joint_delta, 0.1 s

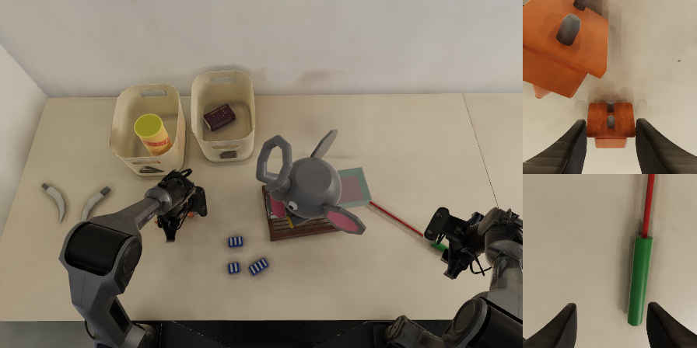R joints -33 83 -45 0 51 -91, 195 -434 102, 4 -7 -100, 82 -56 7, 46. L joints -19 110 -59 26 54 46, 297 280 37, -2 38 -92, -99 -15 -4, 33. Camera 21 8 915, 42 1 -91, 0 -100 -1

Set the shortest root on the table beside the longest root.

R552426539528523525501 L503507500495503502519
